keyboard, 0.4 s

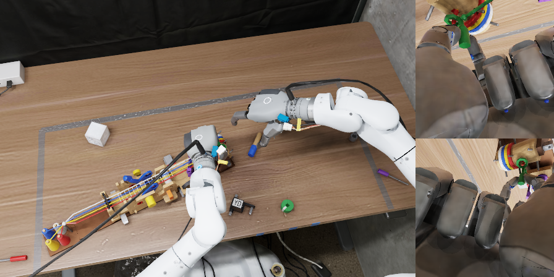R 117 936 512, -13 99 5, 69 12 -72, 77, tips -73 -118 233, -71 -211 234, -30 -145 134, -9 -147 131, 10 -153 122. L 34 1011 513, 22 94 24, -55 -8 83, 9, tips -56 158 220, -56 177 222, -30 153 127, -9 155 123, 10 161 115. Camera 1131, 0 88 47, 100 0 0

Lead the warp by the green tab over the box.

R> z2 L> a5 f6 s2 x9
